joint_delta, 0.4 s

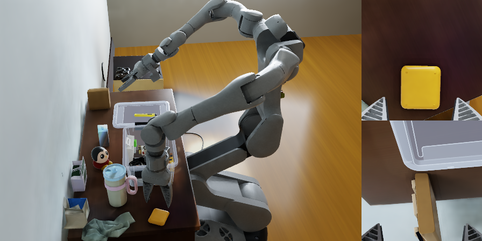R joints 16 -81 -124 -113 -72 8 39, 661 -390 148, 76 -11 -64, 15 99 1, 88. L joints -31 57 144 -74 -15 -17 -63, 520 435 96, 0 0 -100, -91 41 0, 76. Camera 553 1570 1242, -9 -82 -56, -99 10 0

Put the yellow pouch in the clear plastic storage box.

R500500500500500500500502 L520495498510502496517501
